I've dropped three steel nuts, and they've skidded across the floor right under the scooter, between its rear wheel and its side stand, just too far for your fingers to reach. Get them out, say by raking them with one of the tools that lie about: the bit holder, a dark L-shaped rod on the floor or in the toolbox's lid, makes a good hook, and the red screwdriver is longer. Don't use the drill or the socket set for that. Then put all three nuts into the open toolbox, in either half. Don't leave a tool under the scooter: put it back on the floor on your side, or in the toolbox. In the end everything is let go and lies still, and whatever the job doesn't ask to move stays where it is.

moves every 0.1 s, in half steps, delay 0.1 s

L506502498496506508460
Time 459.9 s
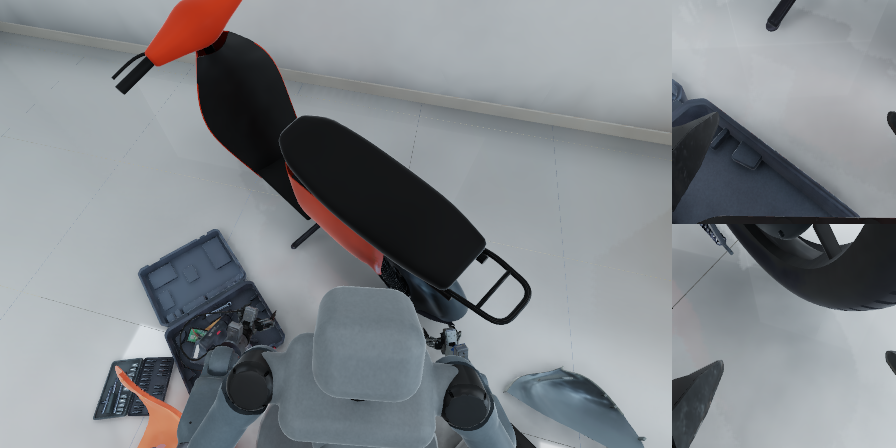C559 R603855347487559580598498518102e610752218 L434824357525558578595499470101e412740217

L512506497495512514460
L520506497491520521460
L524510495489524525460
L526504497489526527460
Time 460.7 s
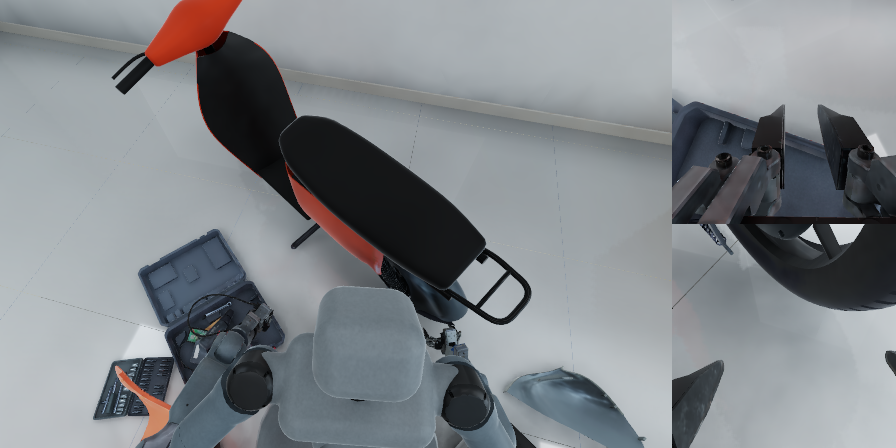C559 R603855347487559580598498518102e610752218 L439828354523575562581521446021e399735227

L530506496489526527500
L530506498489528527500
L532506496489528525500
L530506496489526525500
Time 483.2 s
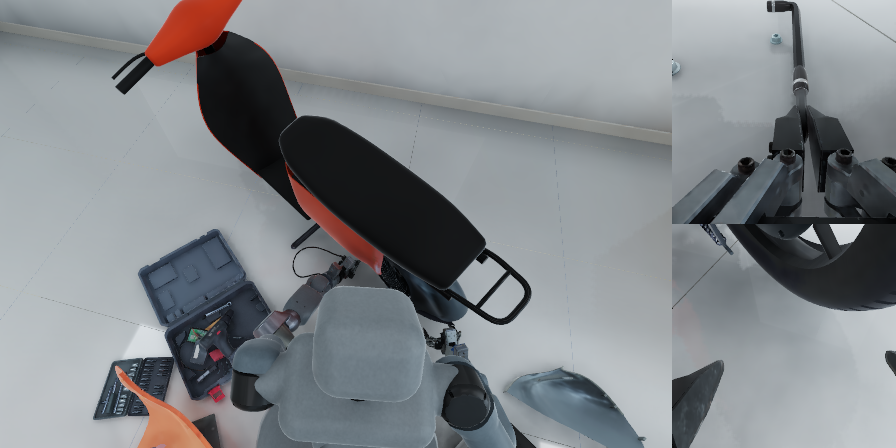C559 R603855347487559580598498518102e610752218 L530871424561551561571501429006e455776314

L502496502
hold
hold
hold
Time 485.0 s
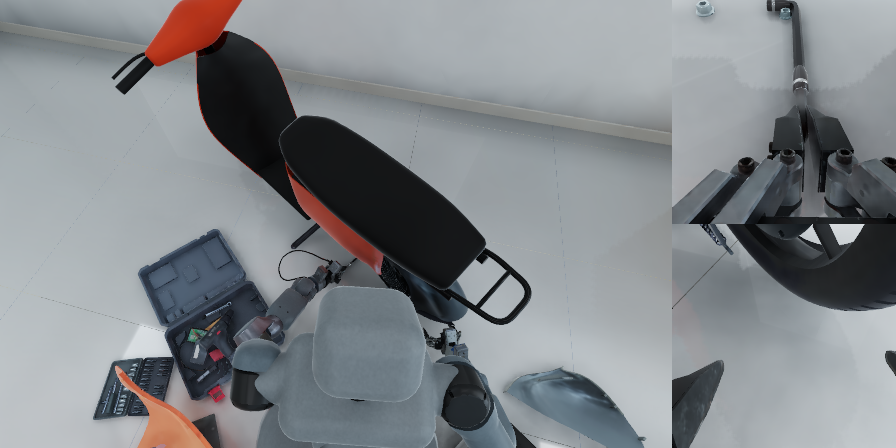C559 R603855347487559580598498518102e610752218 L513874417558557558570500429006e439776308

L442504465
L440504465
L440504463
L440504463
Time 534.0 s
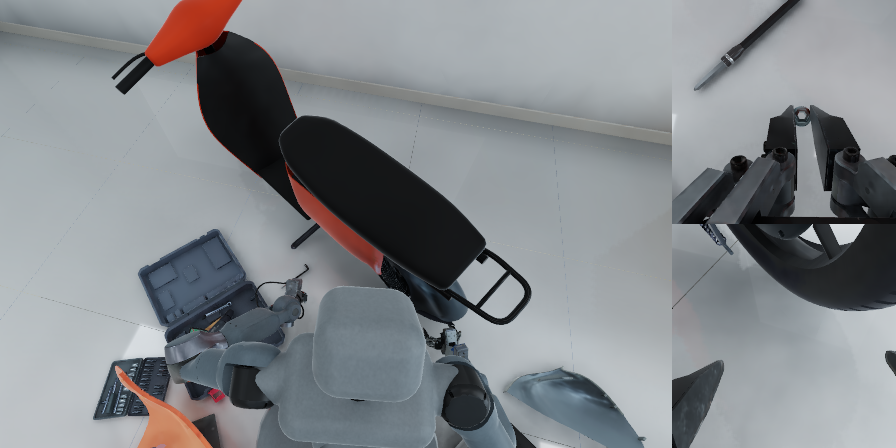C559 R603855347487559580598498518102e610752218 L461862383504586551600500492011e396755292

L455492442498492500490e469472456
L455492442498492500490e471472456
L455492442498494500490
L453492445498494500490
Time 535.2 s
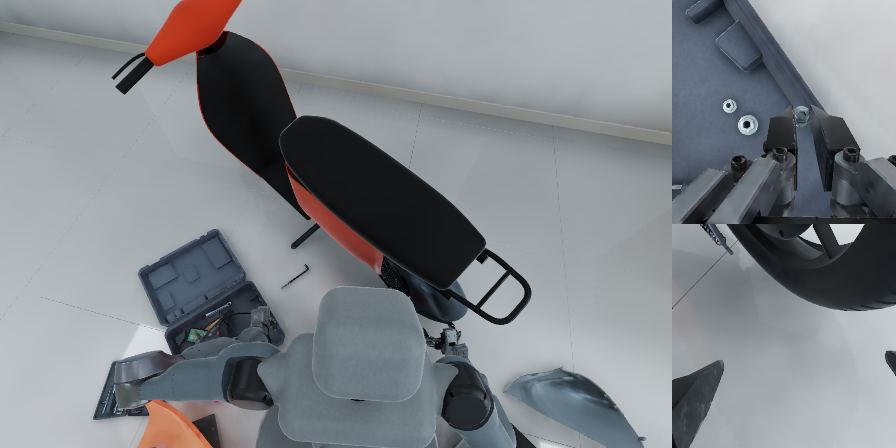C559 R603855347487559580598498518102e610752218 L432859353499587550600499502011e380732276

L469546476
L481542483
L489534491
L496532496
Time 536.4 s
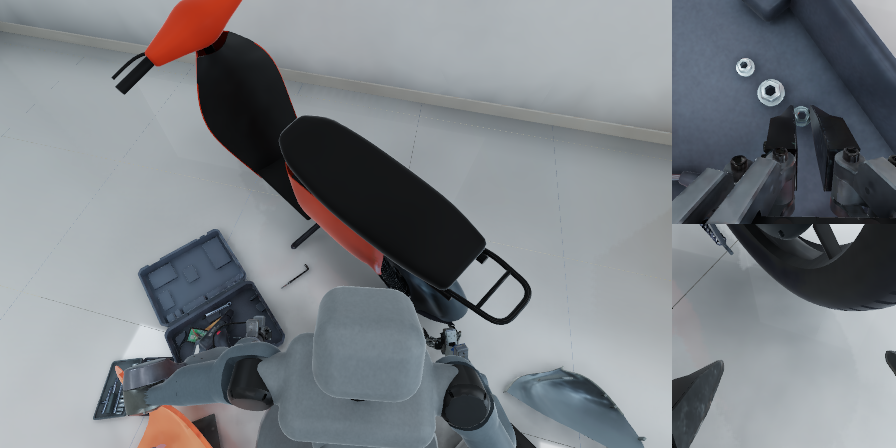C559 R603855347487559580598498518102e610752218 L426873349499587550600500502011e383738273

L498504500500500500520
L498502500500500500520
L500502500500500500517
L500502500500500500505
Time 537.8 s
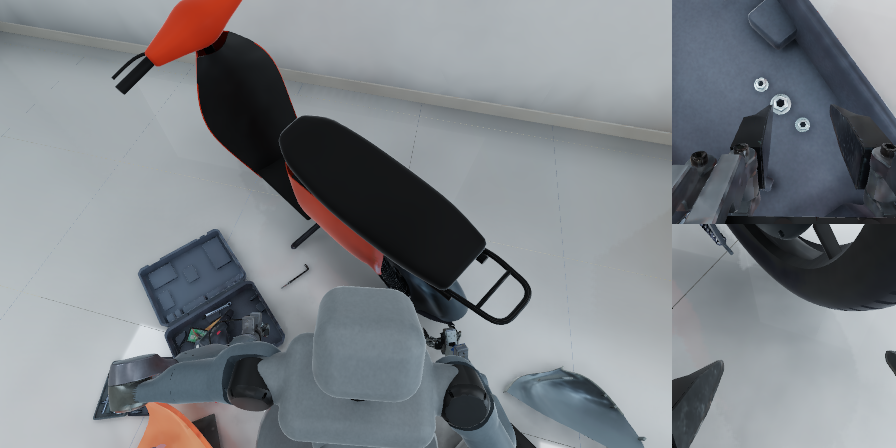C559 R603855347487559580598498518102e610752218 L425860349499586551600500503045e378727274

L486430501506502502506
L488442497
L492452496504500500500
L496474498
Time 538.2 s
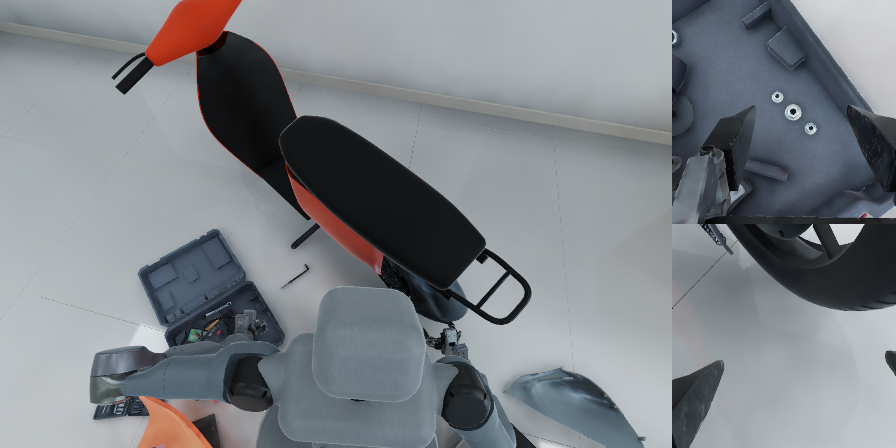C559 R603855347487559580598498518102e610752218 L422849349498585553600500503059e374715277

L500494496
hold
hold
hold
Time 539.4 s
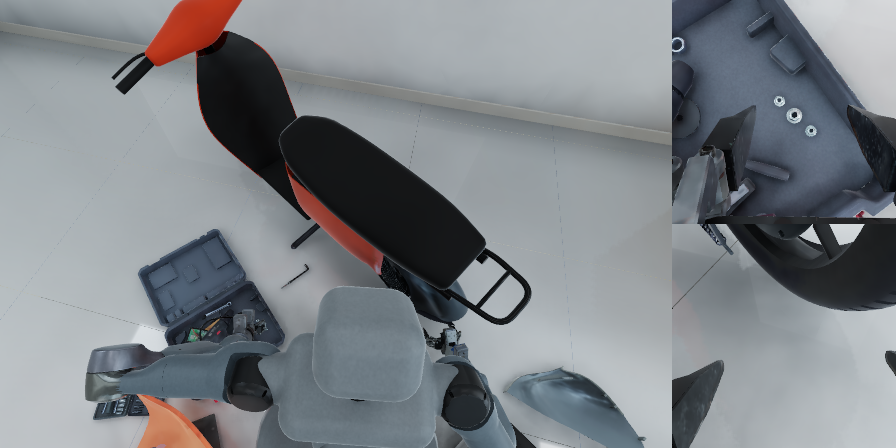C559 R603855347487559580598498518102e610752218 L422846349498584554600500503059e374712278

hold
hold
hold
hold
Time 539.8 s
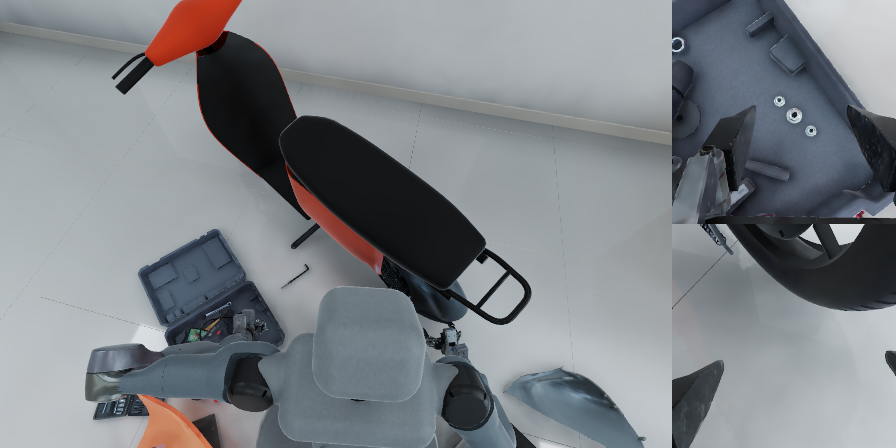C559 R603855347487559580598498518102e610752218 L422846349498584554600500503059e374712278

done
